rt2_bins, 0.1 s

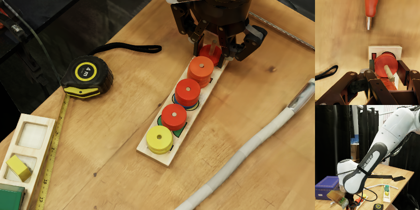R 516 294 33, -1 0 -100, 97 22 -1, 36. Camera 708 -32 568, -32 34 -89, 73 69 0

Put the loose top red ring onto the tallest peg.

0 128 128 128 128 128 128 254
